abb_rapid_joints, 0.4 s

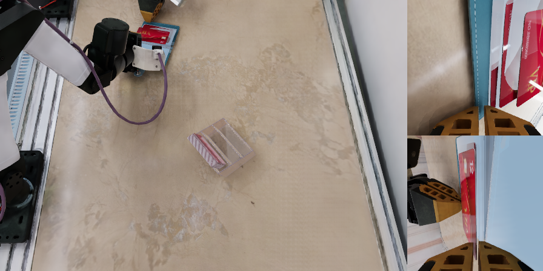R joints 54 114 42 42 -17 80, 230 98 32, 24 84 -49, -14 -47 -87, 1. L joints 0 111 57 -51 40 22, 253 197 13, -21 -64 -74, -22 -71 67, 0. Camera 382 -537 753, 2 44 -90, 100 -3 1
T_ROB_R: MoveAbsJ [54.2,114.3,41.7,41.8,-17.3,79.8], vmax, fine, tool0;
T_ROB_R: g_MoveTo 1.4;
T_ROB_L: MoveAbsJ [-0.2,111.2,57.2,-51.2,39.9,21.7], vmax, fine, tool0;
T_ROB_L: g_MoveTo 0.0;

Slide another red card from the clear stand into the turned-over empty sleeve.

T_ROB_R: MoveAbsJ [53.3,113.0,40.9,41.3,-18.2,79.4], vmax, fine, tool0;
T_ROB_R: g_MoveTo 0.0;
T_ROB_L: MoveAbsJ [-0.1,112.7,55.8,-47.1,32.9,21.2], vmax, fine, tool0;
